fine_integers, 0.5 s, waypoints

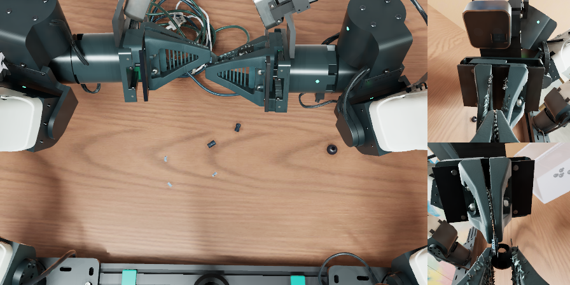R 251 1 188, 3 100 -4, 81 -5 -58, 14. L 259 19 208, 8 -100 -4, -81 -9 57, 2. Camera -8 -9 685, 32 2 -95, 3 -100 -1
25053,124,18777,-14925,-7389,-7487,1415,25931,1924,20756,15129,-7138,7941,239

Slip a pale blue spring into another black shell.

25132,125,18620,-14968,-7337,-7488,742,26045,1926,20322,15233,-7016,7864,0
